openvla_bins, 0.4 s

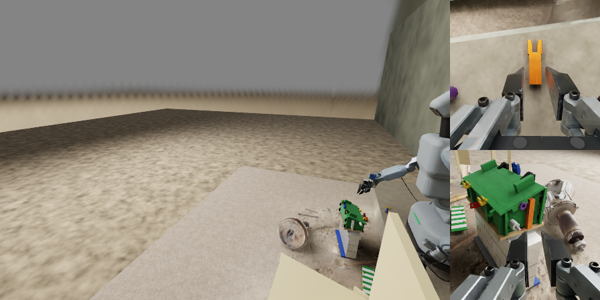R 1132 367 1919, -79 37 -48, -60 -35 72, 15. L 1113 744 1382, -41 75 51, 56 -23 79, 21. Camera 1219, 0 -96 -28

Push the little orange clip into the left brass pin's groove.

128 128 128 128 128 128 39 128 133 129 128 128 128 53
